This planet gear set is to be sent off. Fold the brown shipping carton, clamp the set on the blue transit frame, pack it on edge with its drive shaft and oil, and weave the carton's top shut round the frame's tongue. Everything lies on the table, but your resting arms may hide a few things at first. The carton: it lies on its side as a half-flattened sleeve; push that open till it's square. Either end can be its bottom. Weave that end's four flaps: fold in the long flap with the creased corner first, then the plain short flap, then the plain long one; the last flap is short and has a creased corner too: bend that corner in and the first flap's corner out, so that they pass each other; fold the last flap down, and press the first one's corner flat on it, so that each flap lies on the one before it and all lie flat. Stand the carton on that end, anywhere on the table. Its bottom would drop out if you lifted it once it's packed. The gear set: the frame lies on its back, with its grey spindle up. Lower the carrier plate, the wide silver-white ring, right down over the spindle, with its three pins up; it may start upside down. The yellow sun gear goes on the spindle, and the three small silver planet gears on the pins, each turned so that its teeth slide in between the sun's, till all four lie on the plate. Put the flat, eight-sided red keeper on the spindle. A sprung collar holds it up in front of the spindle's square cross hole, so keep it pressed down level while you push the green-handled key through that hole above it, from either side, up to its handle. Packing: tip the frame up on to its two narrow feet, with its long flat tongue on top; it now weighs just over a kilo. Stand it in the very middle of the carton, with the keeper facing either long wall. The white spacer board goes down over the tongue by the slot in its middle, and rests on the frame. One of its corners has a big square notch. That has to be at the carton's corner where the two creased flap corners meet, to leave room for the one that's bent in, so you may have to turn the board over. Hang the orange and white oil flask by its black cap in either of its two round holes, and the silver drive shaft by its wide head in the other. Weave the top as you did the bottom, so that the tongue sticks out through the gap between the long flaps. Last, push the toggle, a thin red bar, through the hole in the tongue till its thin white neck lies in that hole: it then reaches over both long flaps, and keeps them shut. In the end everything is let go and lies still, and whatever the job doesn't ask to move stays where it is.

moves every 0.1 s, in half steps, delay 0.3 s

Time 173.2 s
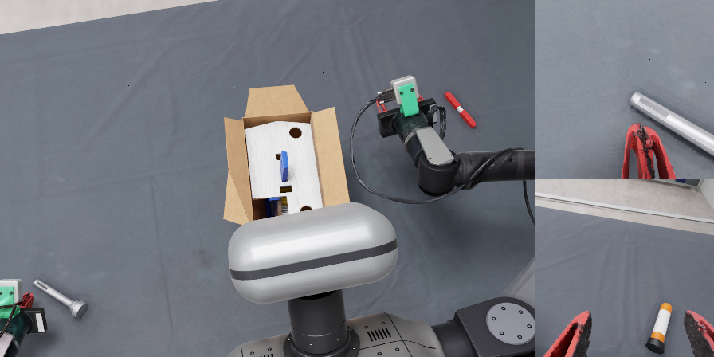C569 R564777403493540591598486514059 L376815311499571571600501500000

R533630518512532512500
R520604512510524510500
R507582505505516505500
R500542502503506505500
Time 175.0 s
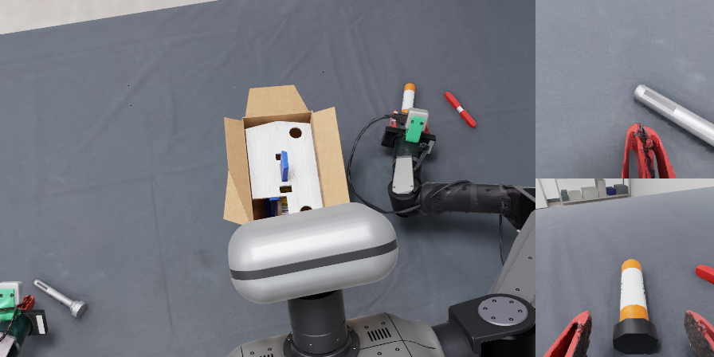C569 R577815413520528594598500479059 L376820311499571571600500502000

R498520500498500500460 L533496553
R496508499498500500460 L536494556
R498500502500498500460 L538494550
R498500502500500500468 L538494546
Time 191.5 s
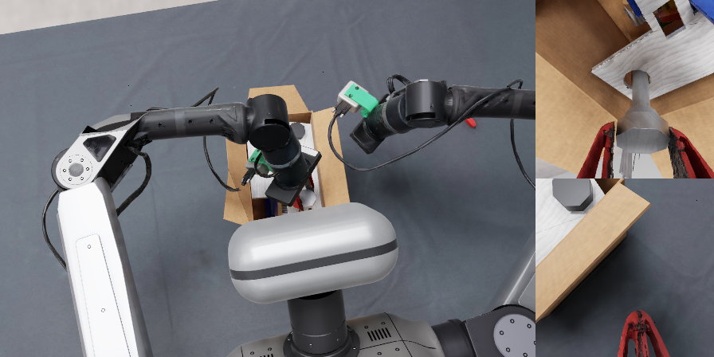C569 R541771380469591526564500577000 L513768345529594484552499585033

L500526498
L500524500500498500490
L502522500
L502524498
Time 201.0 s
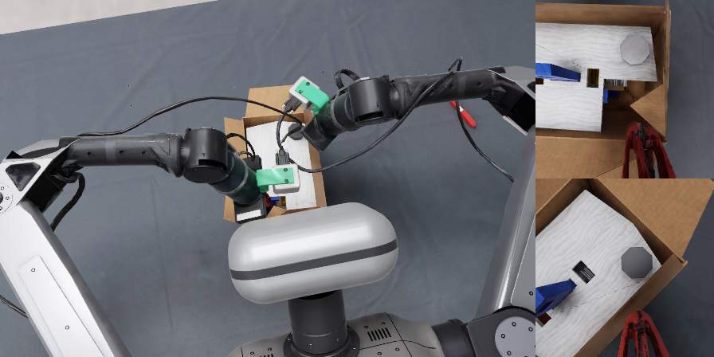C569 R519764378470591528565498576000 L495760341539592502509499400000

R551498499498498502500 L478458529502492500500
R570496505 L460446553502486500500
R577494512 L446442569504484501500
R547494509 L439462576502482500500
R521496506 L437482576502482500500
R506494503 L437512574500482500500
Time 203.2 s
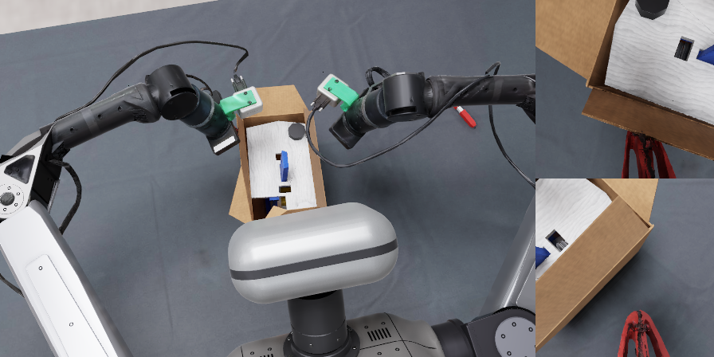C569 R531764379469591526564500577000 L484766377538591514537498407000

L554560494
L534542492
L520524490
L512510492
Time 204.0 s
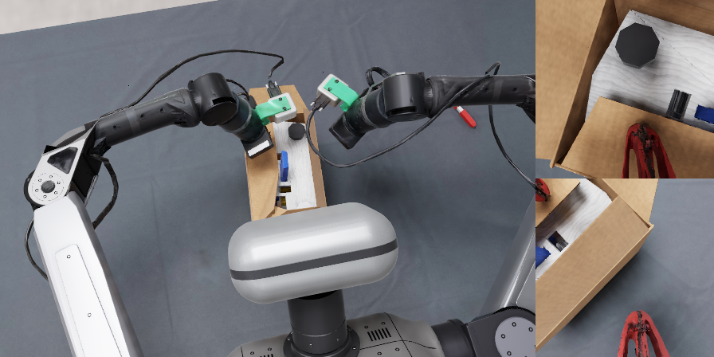C569 R531764379469591526564500577000 L495774378538591515536500407000

L502504498
hold
hold
hold
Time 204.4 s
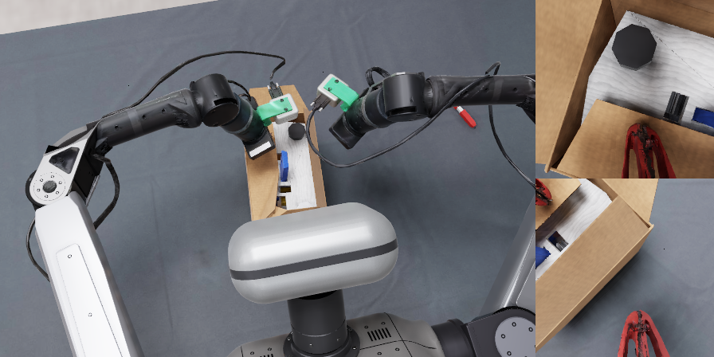C569 R531764379469591526564500577000 L496774378538591515536500407000

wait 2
L496484497
L493470497
L472462497501500494500
L455460500506500491500
L431464510508496489500
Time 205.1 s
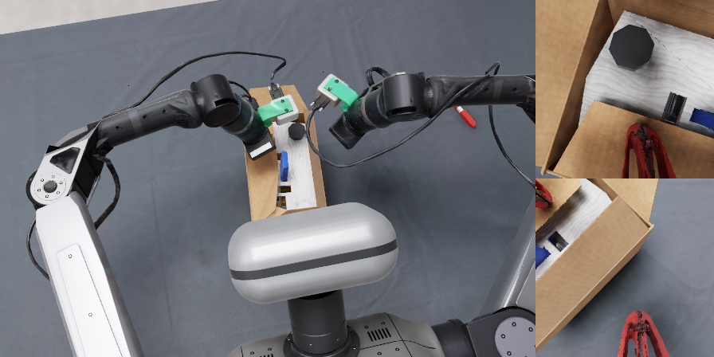C569 R531764379469591526564500577000 L497774377539591514535499406000

L419468518509494485500
L420474536509494483500
L423480551507492483500
L444486571508492481500
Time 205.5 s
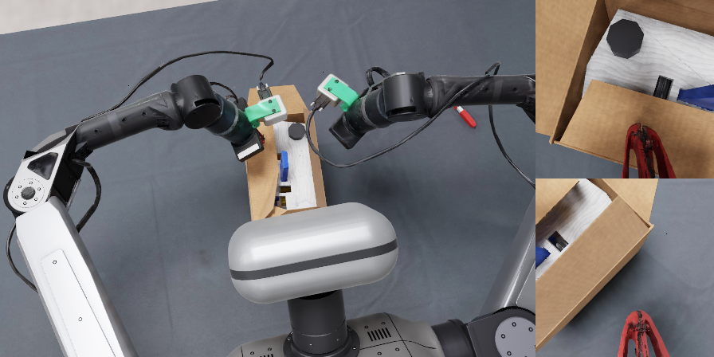C569 R531764379469591526564500577000 L491770376545588514533498406000

L462492582508494479500
L485504591506494479500
L505510593506496481500
L535518584508498481500
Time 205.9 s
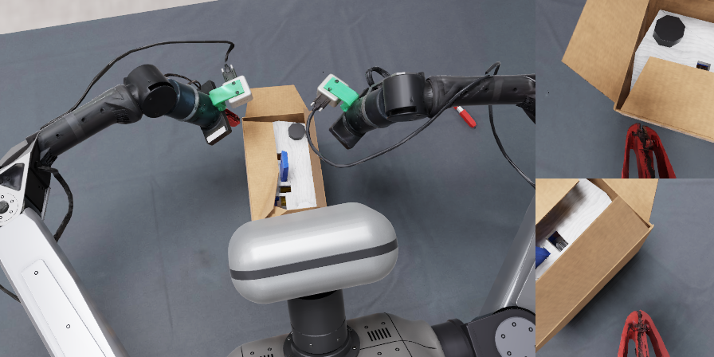C569 R531764379469591526564500577000 L480766386556580520534500406000

L555522577506500481500
L566526559503502484500
L573526546503500486500
L558516517504502491500
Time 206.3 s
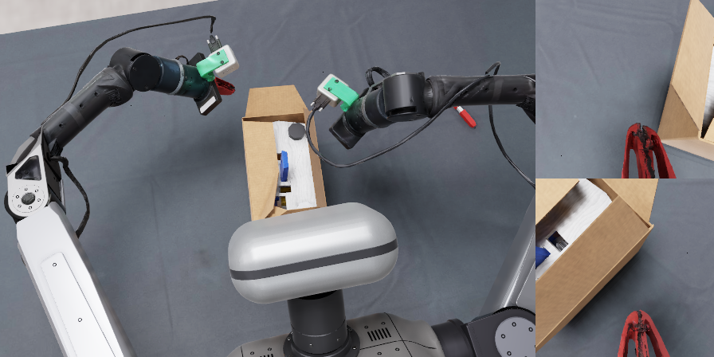C569 R531764379469591526564500577000 L480769406567569526536500407000

L533508496
L510490479
L495478475
L488460467
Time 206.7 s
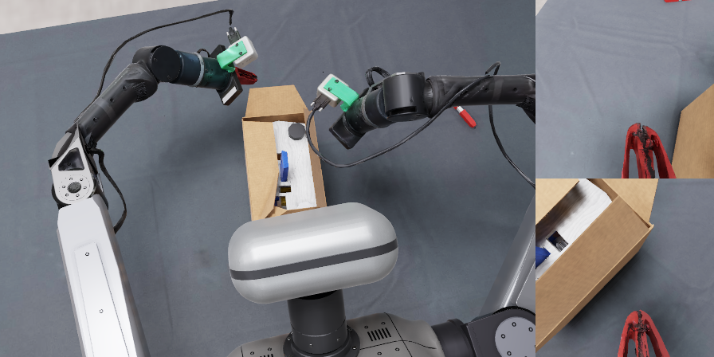C569 R531764379469591526564500577000 L491774410572564526535499406000

L487446463
L486444455506498501500
L487448451506498501500
L486472443
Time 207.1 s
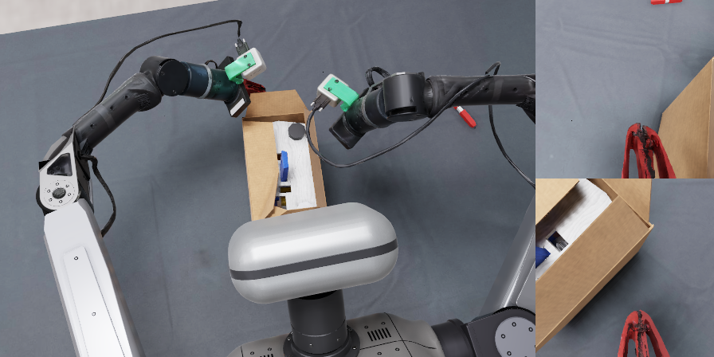C569 R531764379469591526564500577000 L494771401572565524535496406000

L487490439
L489512441
L488528447
L487544459
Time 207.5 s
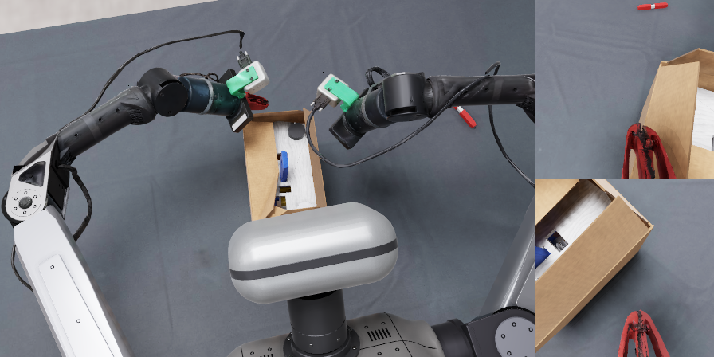C569 R531764379469591526564500577000 L495765390572564526535499406000

L487552469
L489536484
L491518492
L492504499
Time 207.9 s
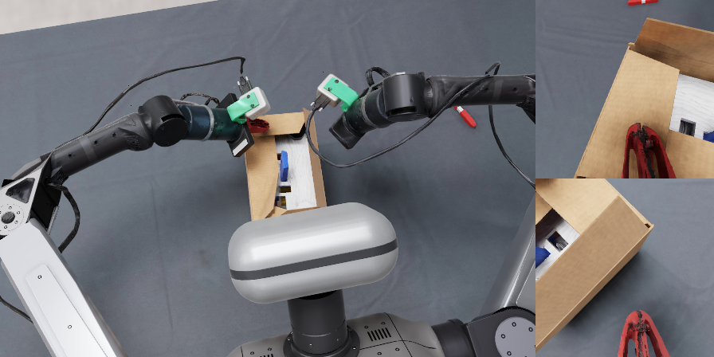C569 R531764379469591526564500577000 L495771382572563528535500406000

L492500501
L492500501
L492500501
L492500501
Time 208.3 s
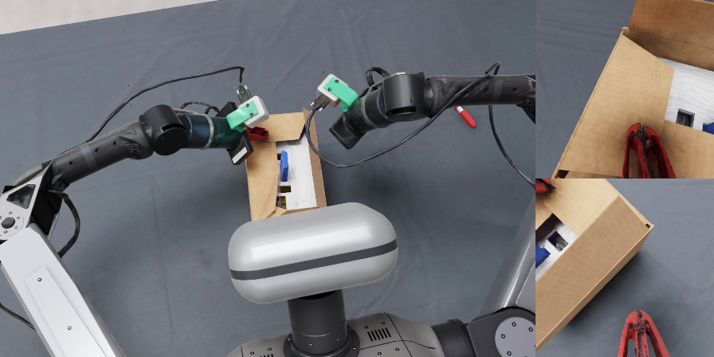C569 R531764379469591526564500577000 L495773380572563527536500407000

L494500501
L496500501
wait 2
L498482500
L499462496
L505438483499504506500
L513420472501506508500
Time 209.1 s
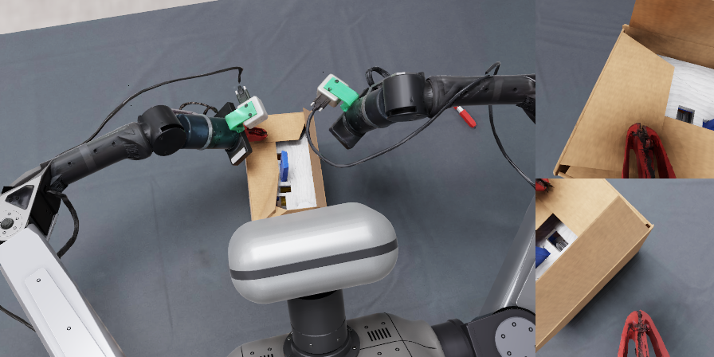C569 R531764379469591526564500577000 L494774380572564527536499407000

L527402454502510513500
L534394437503514517500
R484498501 L539402424503516519500
R465496500502500498500 L542414418503516519500
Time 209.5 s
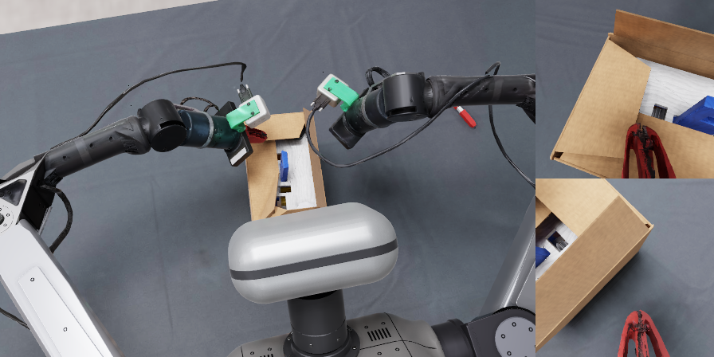C569 R531764379469591526564500577000 L495763373568570522534497406000

R446500496 L545438409503518519500
R438504493 L546456405502518521500
R438514493 L544480404500518520500
R440522493 L546496407500518520500
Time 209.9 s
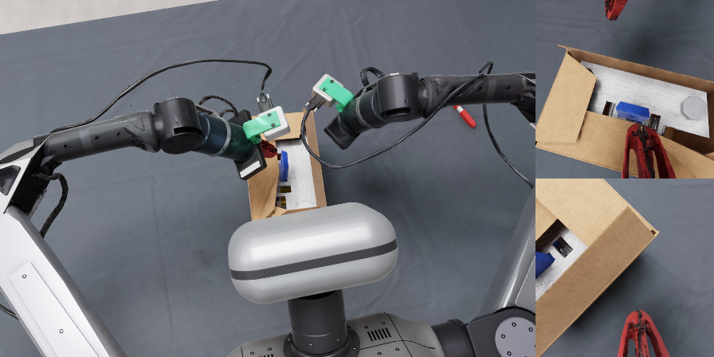C569 R526763378469591527564499577000 L500750357559579516527499404000

R445534492 L544522406498518520500
R447542492 L546540405496520520500
R457548492 L539544420497518516500
R467548492 L534542435496516511500
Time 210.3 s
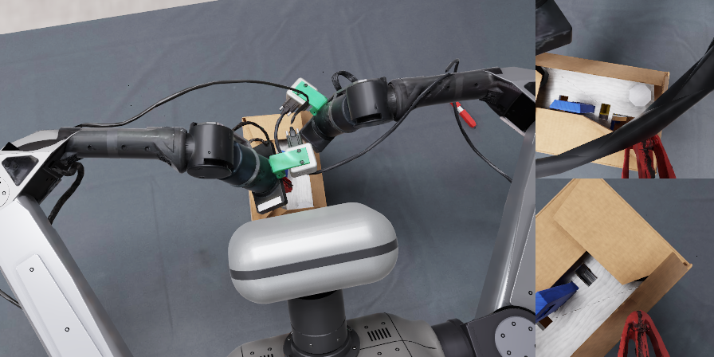C569 R517765378469591528564498577000 L505749341549587510521500402000

R483532493 L525526462497512506500
R491516494 L518510481498508502500
R497508495 L512502492
R497508495 L509500496
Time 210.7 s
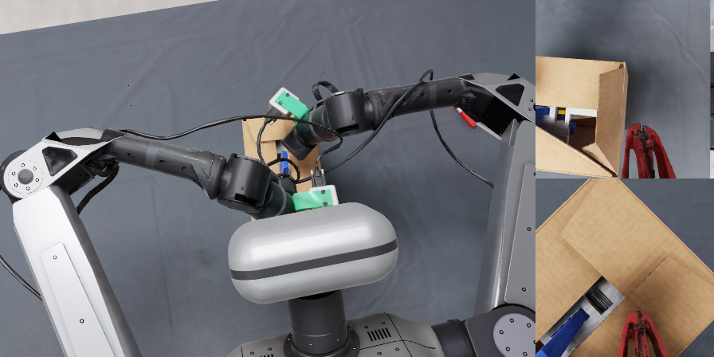C569 R510773378469591529564497577000 L510757328539592504512500401000

R497508495 L507498495
R497508495 L507498495
R497508495 L507498497
R497506495 L504500499
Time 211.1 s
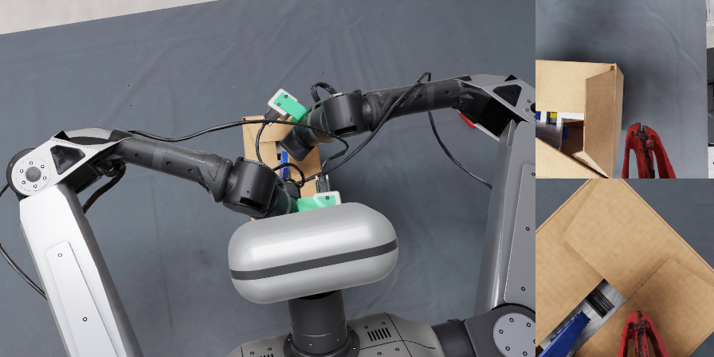C569 R510773378469591529564497577000 L510757328538592504511500401000

R497504495
R499502496
hold
hold
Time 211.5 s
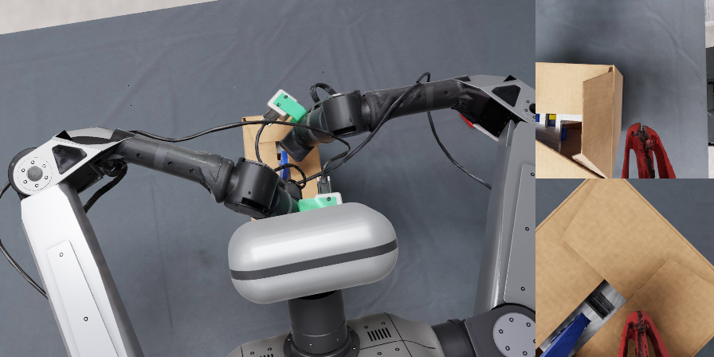C569 R509774378469591528564498577000 L511757327538592503510500400000

R502480498 L500512498
R505458497 L500526500
R511444506 L500528502
R517438517 L499526504
R533452520 L498518510
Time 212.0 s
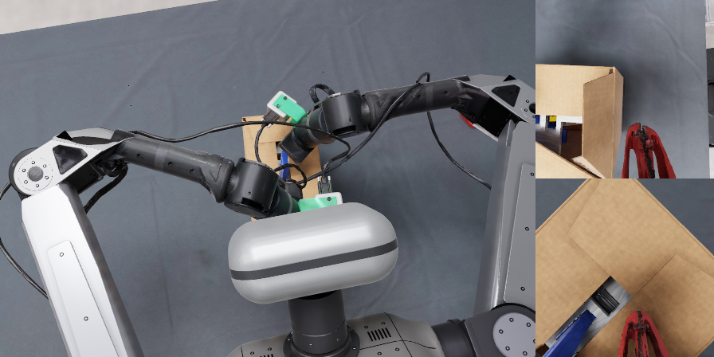C569 R509773376469592526564500577000 L511758328539592504510500400000

R547462523506502501500 L495514517500498500500
R562480530506506503500 L493510527
R571492534507506503500 L489508535
R586510540509508504540 L490510541
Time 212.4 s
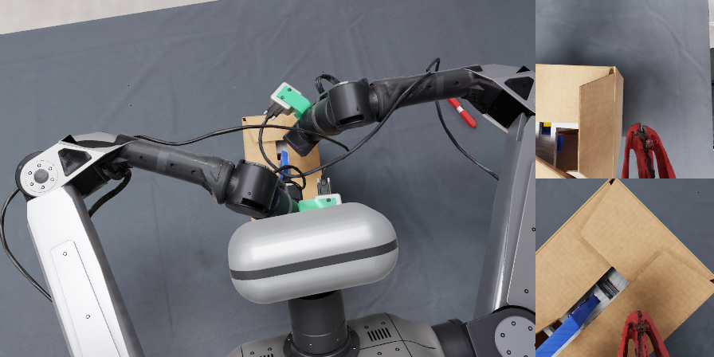C569 R513765376469592525563500577000 L512762329539592503509499400000

R594522542509510504540 L490514545
R605534546507514503529 L492520541
R609540549509514504510 L493526539
R617552550509514504500 L493532535
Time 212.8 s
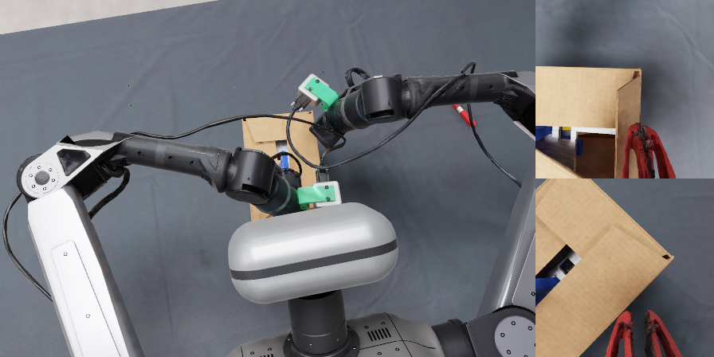C569 R524767381467590529565500576020 L511764336540592504509500400000

R623560551509516504500 L494536531
R631564553509516504500 L496538524
R633564551509516504500 L497540516
R635564552507516503500 L499528508
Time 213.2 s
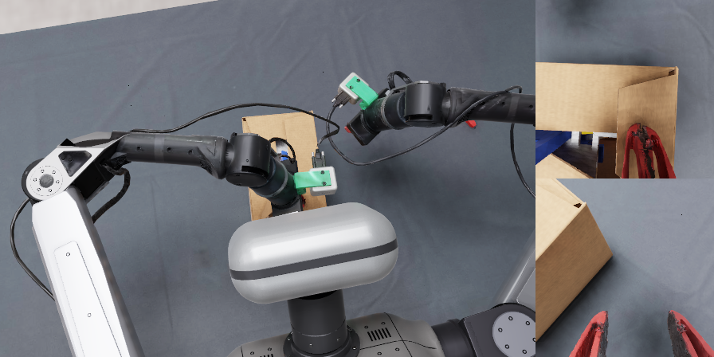C569 R545779389465587536571499571039 L510769344540592504510500400000

R633564551508516501500 L498516502
R635560550509516504500 L496506499
R636556548509514504500 L496504499
R640554548508516501500 L496504499
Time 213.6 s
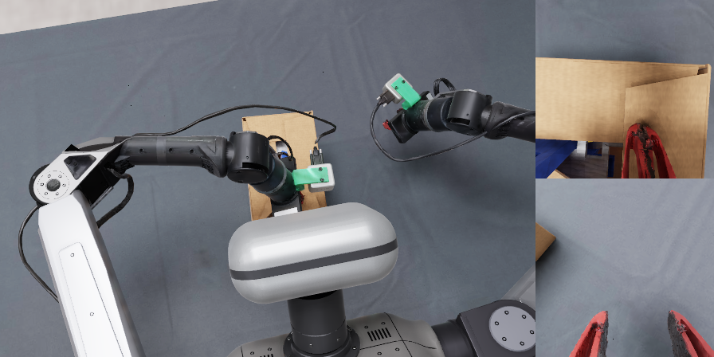C569 R567793398464584542576500565039 L510773346540592504510499401000

R638552548508514501500 L496504499
R628552546507512503500 L496504499
R623554547507514503500
R599540539506512501500
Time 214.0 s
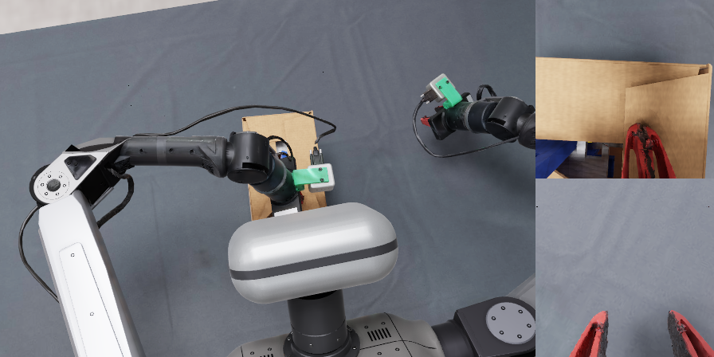C569 R591806407464580548580500560039 L510773346540592504510499401000

R570528529504508501500
R531508520
R512498512
R502490509
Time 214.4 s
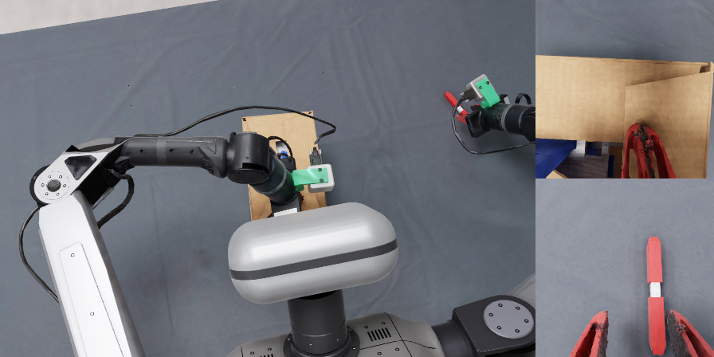C569 R610815413465578553584500554039 L510774346539592504510500401000

R503490507
R505490507
R505490507
R505492505
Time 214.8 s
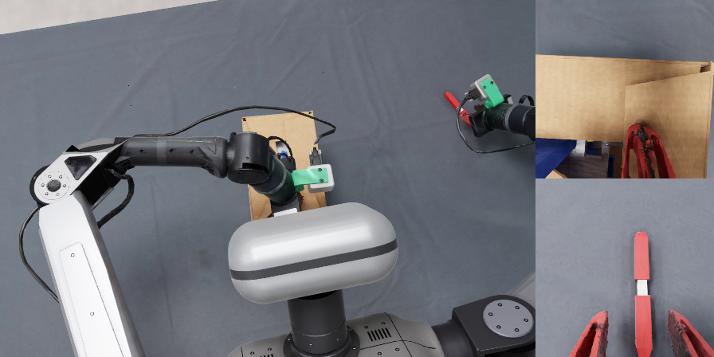C569 R611817414465577553584501554039 L510774346539592504510500401000

R505492505
R504494503
hold
hold
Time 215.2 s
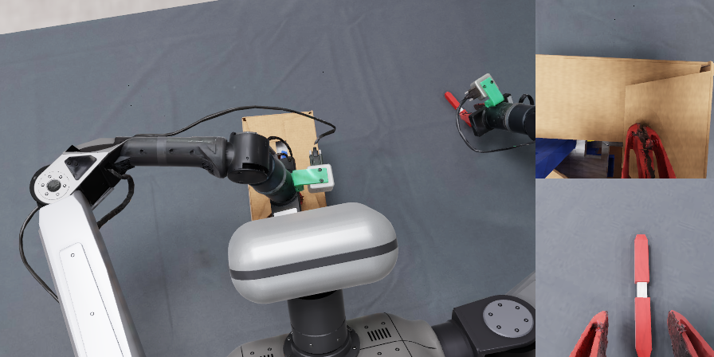C569 R611816414465577554584501554039 L510774346539592504510499401000

hold
R506512503500502500500 L498480500
R509522504 L496462499
R506528501 L480442498
R494532497 L467432500
